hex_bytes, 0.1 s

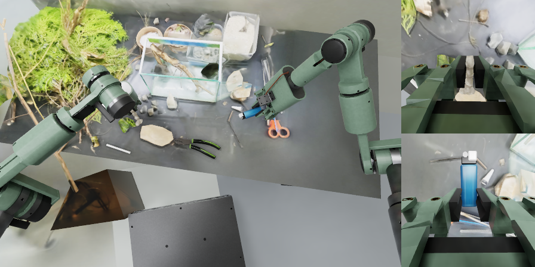R 192 739 229, -24 97 -8, -34 0 94, 21. L -248 777 242, -8 99 9, 78 1 62, 11. Camera 825, 0 98 20, 100 0 0

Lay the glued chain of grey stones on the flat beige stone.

93676D8337CC8008B7FFF7538067BE8157F976CFFF
